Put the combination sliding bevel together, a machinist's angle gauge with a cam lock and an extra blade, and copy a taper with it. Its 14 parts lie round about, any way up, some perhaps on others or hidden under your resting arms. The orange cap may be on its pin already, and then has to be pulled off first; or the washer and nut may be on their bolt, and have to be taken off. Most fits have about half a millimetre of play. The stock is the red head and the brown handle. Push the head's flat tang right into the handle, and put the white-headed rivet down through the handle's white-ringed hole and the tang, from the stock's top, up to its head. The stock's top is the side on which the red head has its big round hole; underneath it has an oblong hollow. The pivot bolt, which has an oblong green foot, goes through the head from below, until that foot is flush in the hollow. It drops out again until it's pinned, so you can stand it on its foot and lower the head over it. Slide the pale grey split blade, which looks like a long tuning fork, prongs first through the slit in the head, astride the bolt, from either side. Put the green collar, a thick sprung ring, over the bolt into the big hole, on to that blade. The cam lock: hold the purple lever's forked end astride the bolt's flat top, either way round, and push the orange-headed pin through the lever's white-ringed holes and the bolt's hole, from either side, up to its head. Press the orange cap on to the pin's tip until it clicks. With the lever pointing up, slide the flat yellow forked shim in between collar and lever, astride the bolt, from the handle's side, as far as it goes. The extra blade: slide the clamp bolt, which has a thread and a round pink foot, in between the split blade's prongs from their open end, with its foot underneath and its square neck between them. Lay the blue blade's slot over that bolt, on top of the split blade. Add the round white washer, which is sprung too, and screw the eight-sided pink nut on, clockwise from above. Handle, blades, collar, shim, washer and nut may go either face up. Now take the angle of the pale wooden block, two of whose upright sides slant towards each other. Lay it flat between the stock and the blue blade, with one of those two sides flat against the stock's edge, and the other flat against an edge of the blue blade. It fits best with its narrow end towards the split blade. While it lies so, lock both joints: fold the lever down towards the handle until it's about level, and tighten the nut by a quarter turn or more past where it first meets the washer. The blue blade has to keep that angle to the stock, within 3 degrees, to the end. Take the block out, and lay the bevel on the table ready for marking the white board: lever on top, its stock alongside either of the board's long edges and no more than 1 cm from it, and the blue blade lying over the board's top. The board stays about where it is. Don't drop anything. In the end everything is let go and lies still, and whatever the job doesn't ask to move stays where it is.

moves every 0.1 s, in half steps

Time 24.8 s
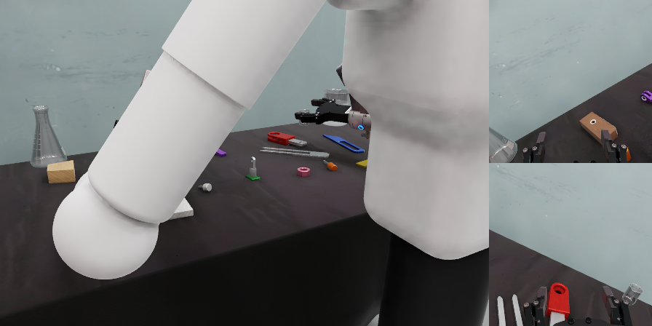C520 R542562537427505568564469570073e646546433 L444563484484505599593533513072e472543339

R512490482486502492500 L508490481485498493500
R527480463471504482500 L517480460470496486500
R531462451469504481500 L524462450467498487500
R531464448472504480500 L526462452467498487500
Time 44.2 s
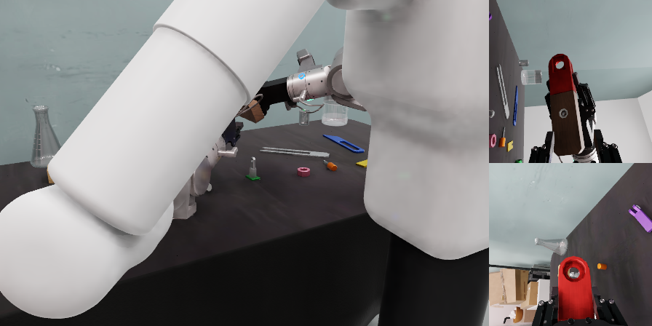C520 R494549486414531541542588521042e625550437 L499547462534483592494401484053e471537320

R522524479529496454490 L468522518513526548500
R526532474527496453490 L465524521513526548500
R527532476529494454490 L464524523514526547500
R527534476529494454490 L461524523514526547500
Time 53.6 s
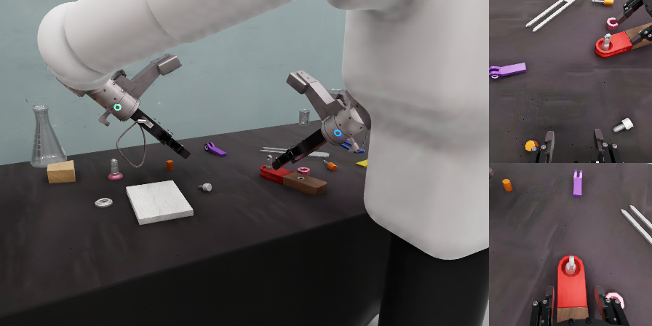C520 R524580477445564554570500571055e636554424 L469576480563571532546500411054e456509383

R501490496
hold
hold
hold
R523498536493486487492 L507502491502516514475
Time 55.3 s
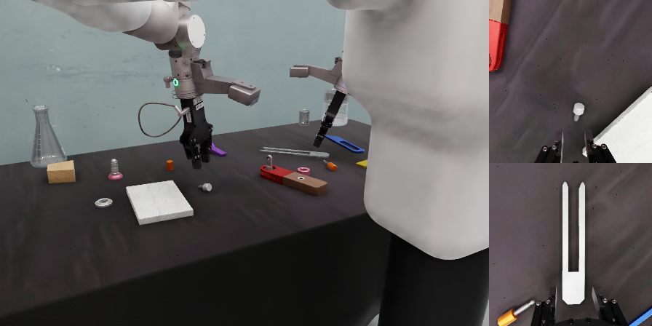C520 R550582521467594509528501596048e638506468 L481578463508600504454507412030e452488385

L525500479504540534500
L518518484501530524500e514466521
L513536490500520516500e516474525
Re499488504 L499524494500510510500
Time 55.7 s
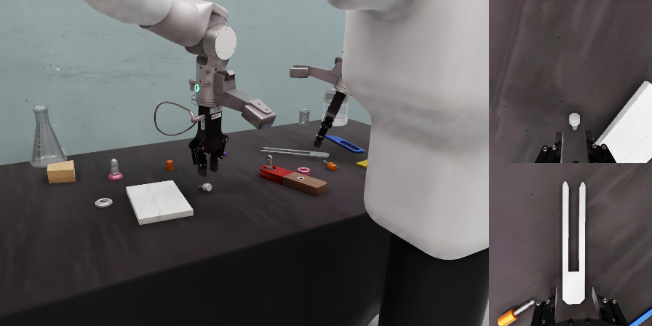C520 R550582521467594509528501596048e638506468 L483582461493600506438500422030e454484388

Re499488504 L501508496
R502498504
hold
hold
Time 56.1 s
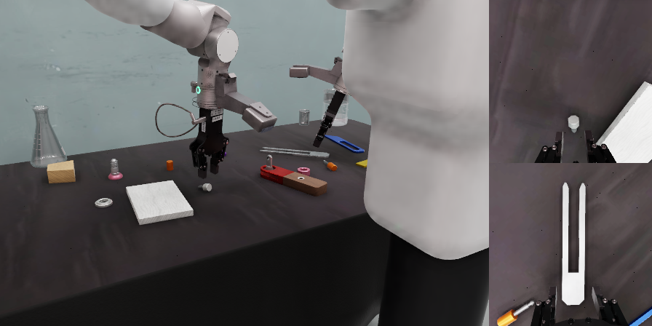C520 R550582521467594509528500596048e637505468 L483583460492600505437499422030e454484389

hold
hold
hold
hold
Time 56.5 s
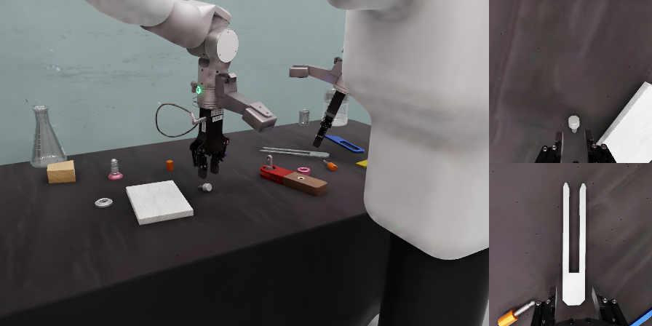C520 R550582521467594509528501596048e637505468 L484583460492600505437499423030e454484389

R499512502501502498493 L500514500
R499522502501502498493 L500524500
R497526498 L498526499
R497520498 L500520497
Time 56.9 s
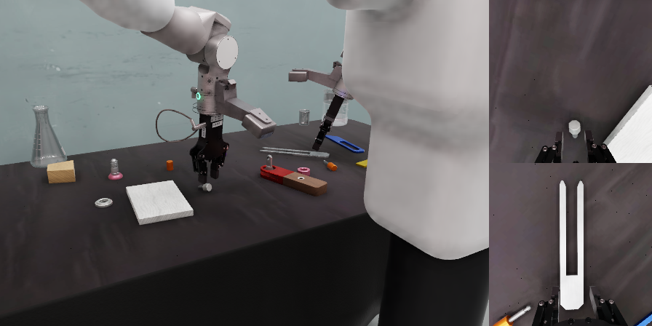C520 R549585522467594510529499596041e636506468 L483586460492600506437500423030e455485389

R498516499 L498516499e505490507
R498518499 L498516499e507488508
R498518499 L494514501
R498518496 L496514502
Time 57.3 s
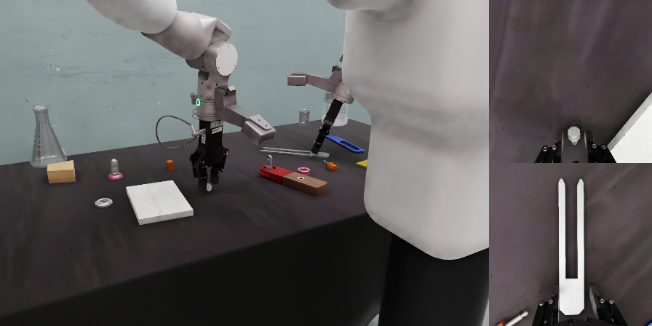C520 R549588522467594510529500596041e635507468 L483589460493600506436500423030e456484391

R498518496e493494502 L499516502
R498514496e495492503 L500512500
R500504500 L501506498
hold
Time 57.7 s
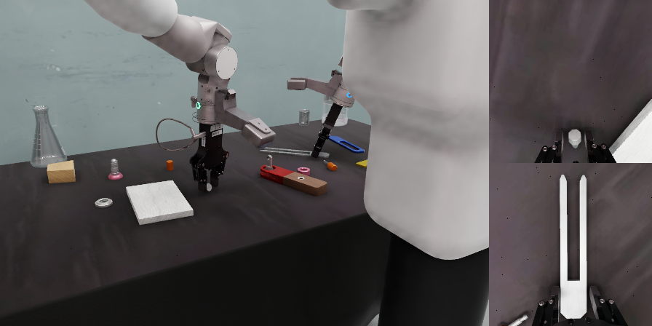C520 R549590521468594510529500596041e635506469 L483590461492600506437499423030e456485391

hold
hold
R500500500500500500460 L500502500501500498470
R500500500500500500460 L500502500501500498470
R500500500500500500468 L498502499500500500483
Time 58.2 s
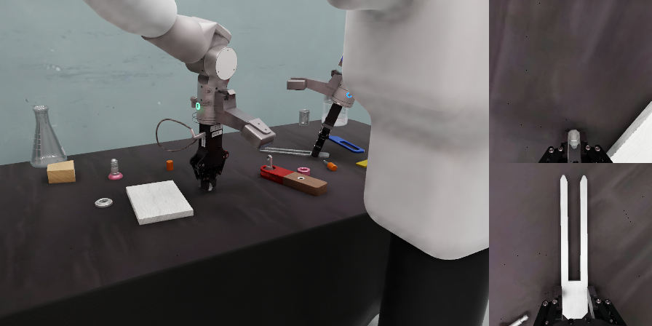C520 R549590521468594510529500596034e635506469 L483591461493600506437500423015e456485391

R500500500500500500468 L498502499500500500485
R500500500500500500468 L500500497500500500485
L501500498500500500485
R500470500 L500470500
R500440500 L500440500
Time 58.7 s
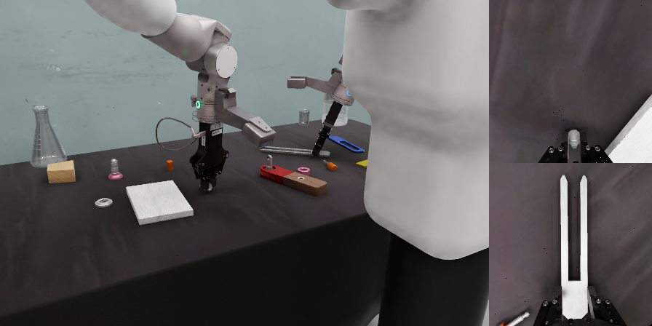C520 R549587521469594510529500596034e635505469 L483588459493600505437499423015e456484390

R496450502 L499450507
R496478502 L498478509
L499496502
hold
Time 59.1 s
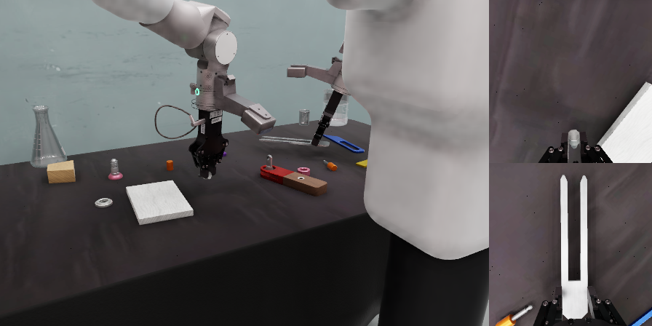C520 R548582522468594510529499596034e636503469 L483584460493600506437500423015e455482389

hold
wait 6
R498498496496478502490 L520496503497488482490
R496496489493458505490 L542490505493476464490
R504490495495452506490 L545488510492472458490
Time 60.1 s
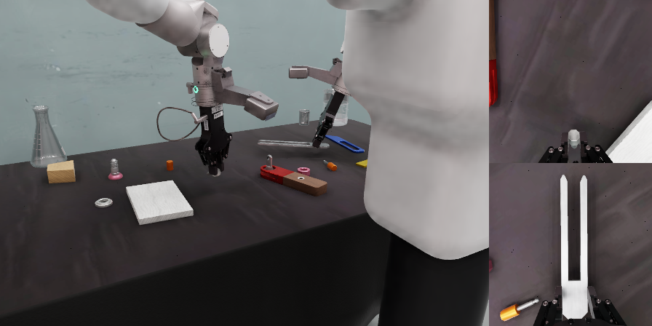C520 R548582518464593499508505600034e635500470 L490582461509600503446507416015e454483388

R501488493495452509490 L548490510491474457490
R503490490495454509490 L554490510491474457490e502518501
R500490487496454512490 L557490509491474460490e500516500
R498490486496454515490 L558490508491474460490
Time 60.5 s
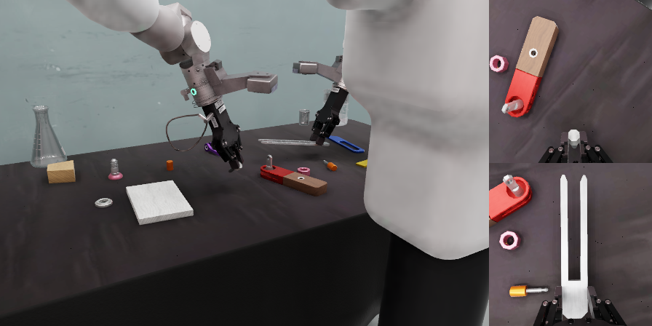C520 R547580514459589481471508596034e631499471 L502578463540592501466515407015e454487388

R500492487495454516490 L565488508491474457490
R501494486495456519490 L565488508490474458490
R501498486495458519490 L565490508490474458490
R498498486495458522490 L565490508491474457490
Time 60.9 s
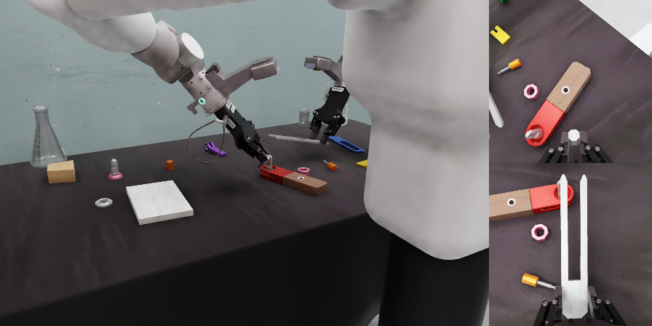C520 R547578509455581462440504580034e623500472 L516574465566575505490516402015e454495386

R493498489496458525490 L561490507491472457490
R506502502501476508490 L559492506490472458490
R513498516506488499490e446462503 L559492503490474458490
R513500518505494494490 L554492502491476457490
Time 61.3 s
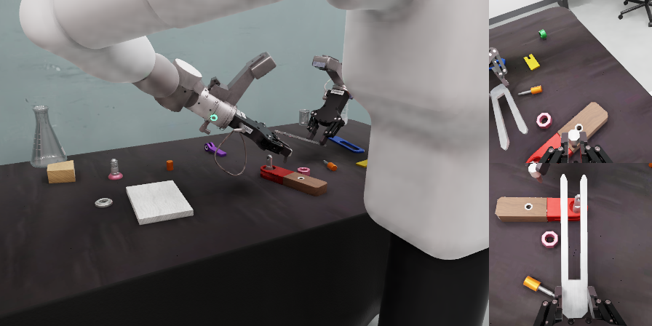C520 R546578508453576455430499571034e612495473 L528571467584552517514509401015e453504382

R508502509504496495490 L549494503489476456490
R501498506e506502499 L533518501492482468490
R501498506e510506500 L520540498495488481490
R498496503 L510528497496494489490
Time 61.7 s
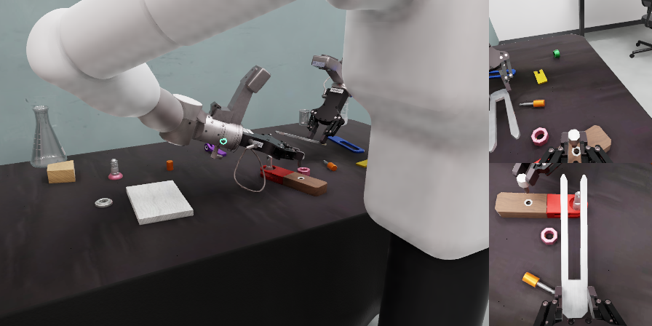C520 R546577509454577456429498570034e611494473 L534573468590535525526501403015e455512380

R504502501 L507512498
hold
R499496504e507504501
R498496503e508506499
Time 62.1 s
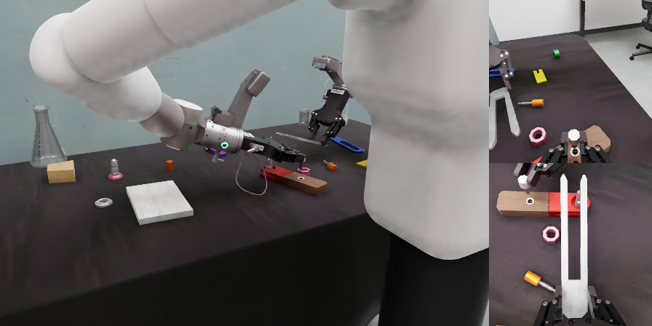C520 R547578508455577455429499570034e610494473 L534574468591534525527500404015e456513380

Re508506499
Re507506501
Re508506499
Re508506499
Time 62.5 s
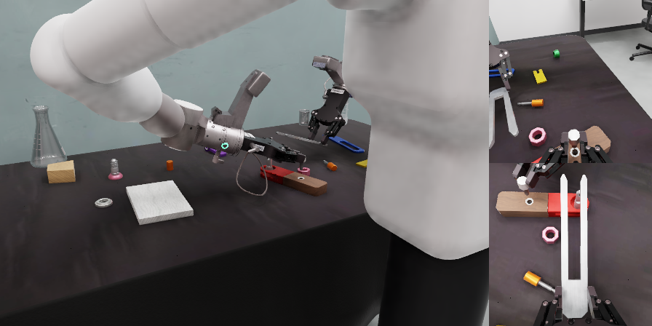C520 R547578509455577456429499570034e610494473 L534575468591534525527500404015e456513380

Re508506499
Re508506499
L500506500
L500512500
L500512500
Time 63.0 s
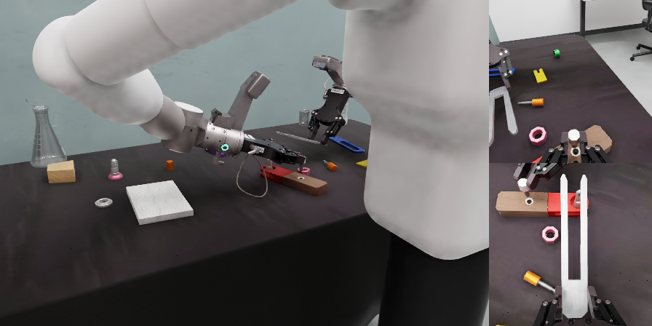C520 R547578509455577456429499571034e610493473 L535576468591533525527500404015e456514380

L501514498
L501516498
L500514497
L500508497
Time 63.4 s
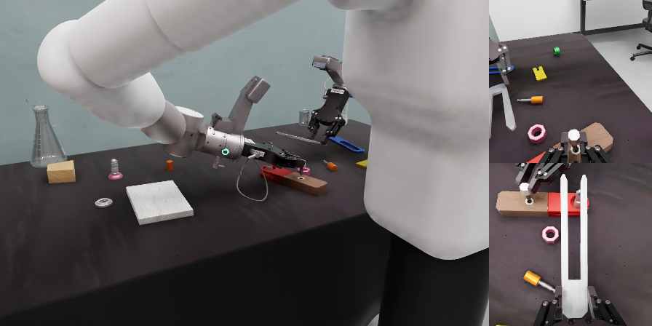C520 R547578509455577456429499570034e610493473 L535578468591533525527500404015e457515381

L498504499
hold
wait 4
L501504498
L501508498
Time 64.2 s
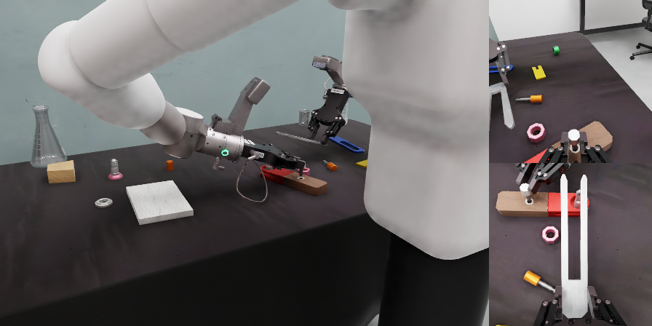C520 R547578509455577456429499570034e610493473 L535578468591533525527500404015e457515381

L501512498
L500514500
L500512500
L500512500
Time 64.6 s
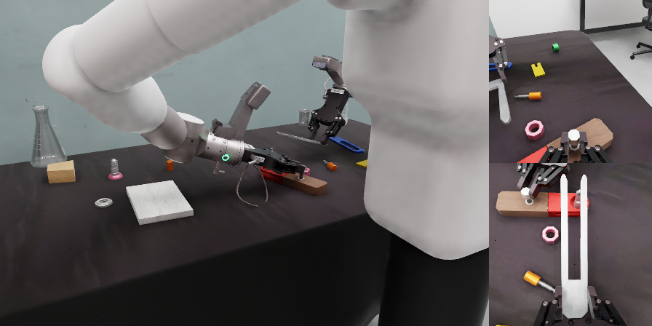C520 R547578509455577456429499570034e610493473 L535581468591533525527500404015e458517381

L500514500
L498514499
L498514499
L500514500
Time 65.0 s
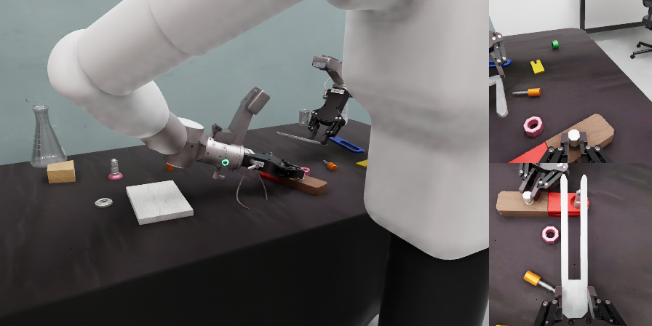C520 R547578509455577456429499570034e610493473 L535583467591533525527500404015e459518382

L500512500
L500506500
hold
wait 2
L500502500499498502514
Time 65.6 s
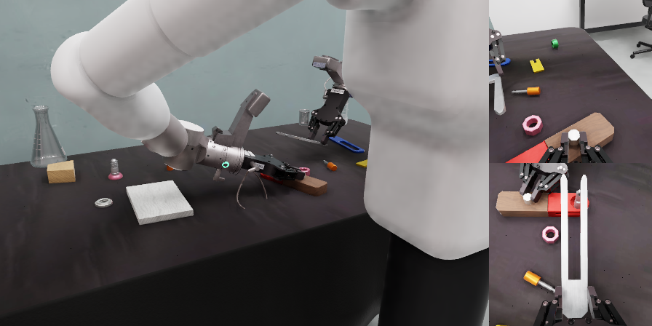C520 R547578509455577456429499570034e610493473 L535584468591533525527500404016e460518382

L500502500499498502506
hold
L497502498
hold
